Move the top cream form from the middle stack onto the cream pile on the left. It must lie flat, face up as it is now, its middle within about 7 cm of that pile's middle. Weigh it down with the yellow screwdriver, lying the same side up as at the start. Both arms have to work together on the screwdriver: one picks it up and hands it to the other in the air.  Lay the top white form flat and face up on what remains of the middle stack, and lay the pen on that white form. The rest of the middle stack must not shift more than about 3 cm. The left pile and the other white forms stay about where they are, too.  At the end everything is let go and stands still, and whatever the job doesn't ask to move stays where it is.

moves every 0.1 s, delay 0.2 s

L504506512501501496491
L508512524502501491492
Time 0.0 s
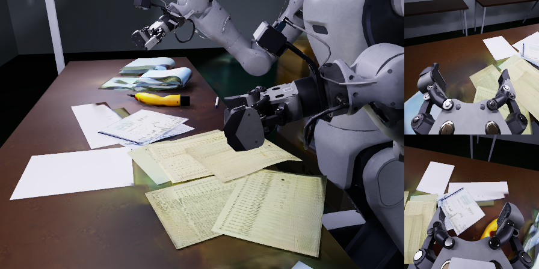C523 R443546533428556458451503587121e550560568 L506544372404528505505501600121e618571410

L513519543504502486479
L517524555505503482483
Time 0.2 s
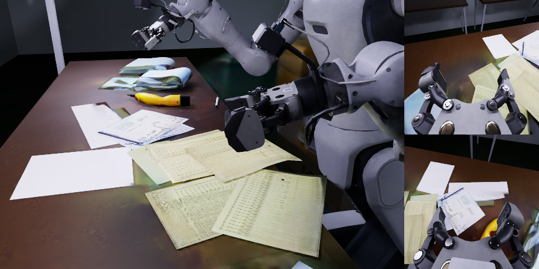C523 R443546533428556458451503587121e550560568 L508547376406534505505499600114e619571411

L519526562505504480473e517497492
L519526563505504480481e515496483
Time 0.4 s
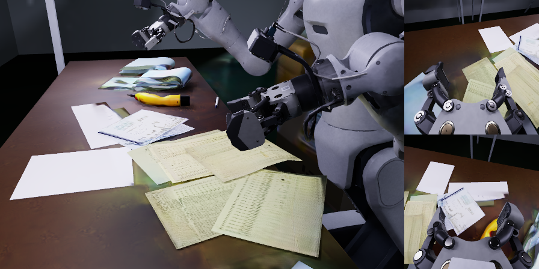C523 R443546533428556458451503587121e550560568 L511553387412547508506494600098e621571412

L520530563504505479472
L520528564505504479481
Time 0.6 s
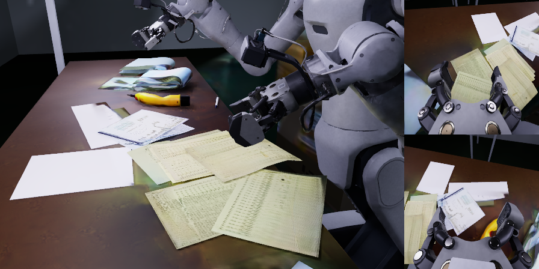C523 R443546533428556458451503587121e550560568 L515558399420559512506488599081e623571411

L519525562505504480473e496472420
L520528558502506480482e479464418
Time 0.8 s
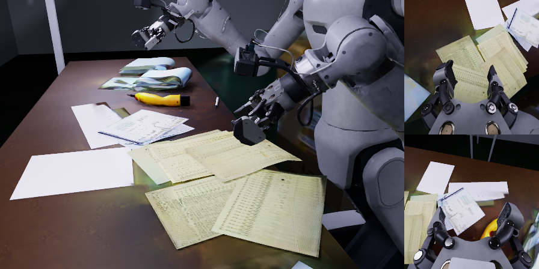C523 R443546533428556458451503587121e550560568 L518564413430570517504480598064e624568402

L516523544500506485482
L511516532500505489490
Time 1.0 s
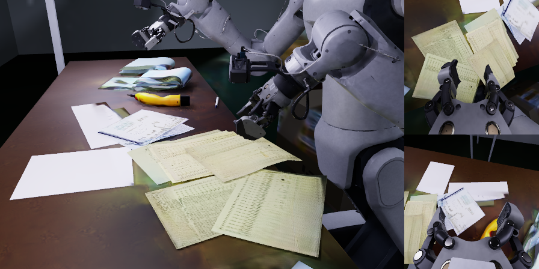C523 R443546533428556458451503587121e550560568 L522570425442578522503475597048e621563388

L505508517501502494494e482487483
L501502504e493493491
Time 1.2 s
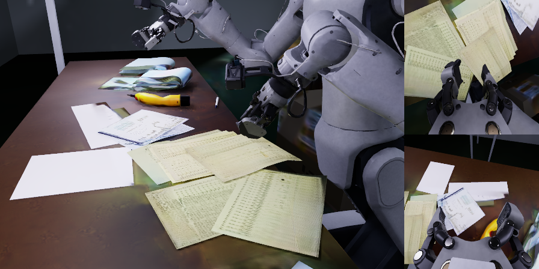C523 R443546533428556458451503587121e550560568 L525574433449583525504474596039e616559381

hold
hold
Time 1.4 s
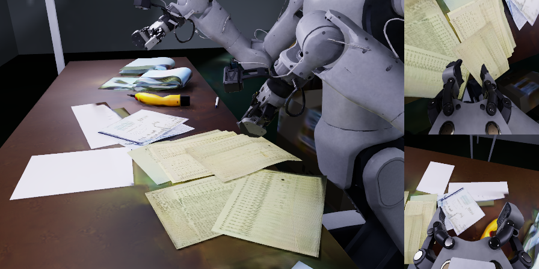C523 R443546533428556458451503587121e550560568 L525574434451583525505474596038e614557379

hold
hold
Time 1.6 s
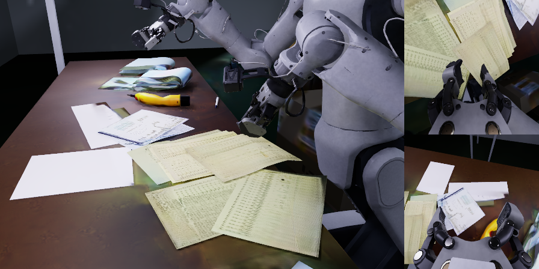C523 R443546533428556458451503587121e550560568 L525574434451583525505474596038e614557379

L501509500502497496500
L503517500505494491500
L505529501508490485500e496498498
L506537502511487480500e496498498
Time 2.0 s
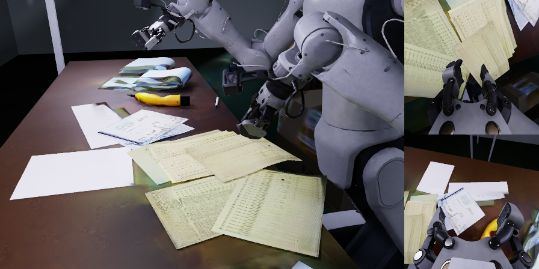C523 R443546533428556458451503587121e550560568 L525577433454585526500471596038e614557379

L506542500511487479494
L506542501511487479494
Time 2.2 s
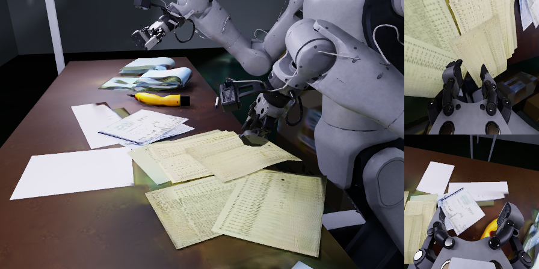C523 R443546533428556458451503587121e550560568 L527585434465589529486464592038e613558379

L506537501509490484493e499503504
L503532500506493489495e500500499
